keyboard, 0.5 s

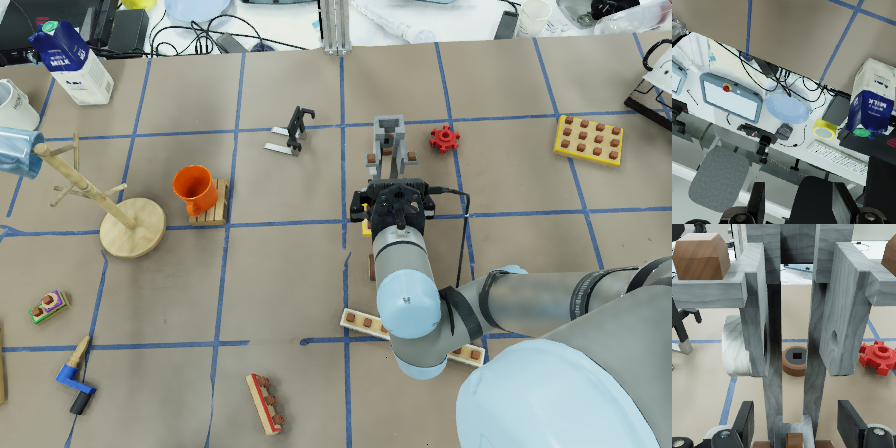R 58 684 389, -2 50 87, 100 0 2, 59. L -487 367 511, 7 65 76, -92 33 -20, 49. Camera 802, -5 91 42, 100 5 0

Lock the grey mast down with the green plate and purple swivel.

R> x1 L> a44 r28 s16 q2 j6 x1
